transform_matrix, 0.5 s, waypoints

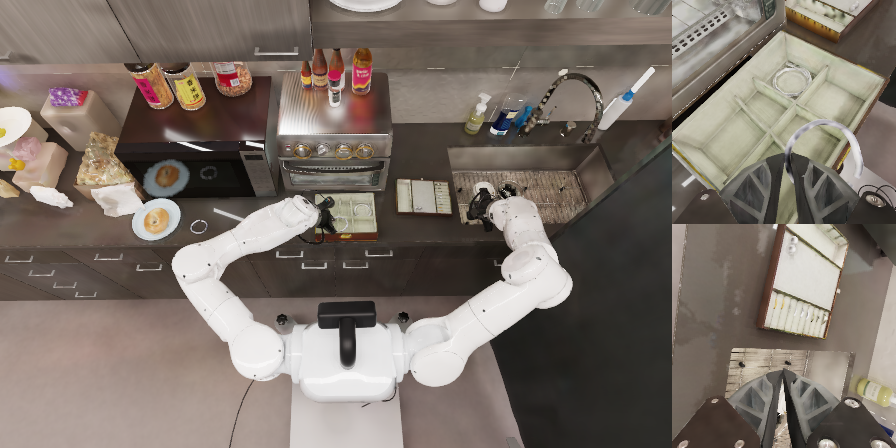R 519 -464 133, 58 12 -81, 79 17 59, 0. L 496 36 108, 39 -43 -82, -79 -61 -6, 5. Camera -128 20 1253, 47 0 -88, -1 -100 -1
right matrix: -0.206 0.790 0.577 0.519 0.978 0.166 0.123 -0.464 0.001 0.590 -0.807 0.133; gripper: 0.000
left matrix: 0.473 -0.791 0.388 0.496 -0.667 -0.609 -0.429 0.036 0.576 -0.056 -0.816 0.108; gripper: 0.005

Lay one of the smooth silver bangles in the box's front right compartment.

right matrix: -0.207 0.791 0.577 0.519 0.978 0.167 0.122 -0.464 0.000 0.589 -0.808 0.134
left matrix: 0.254 -0.935 0.249 0.518 -0.787 -0.349 -0.509 -0.071 0.563 -0.067 -0.824 0.063; gripper: 0.000
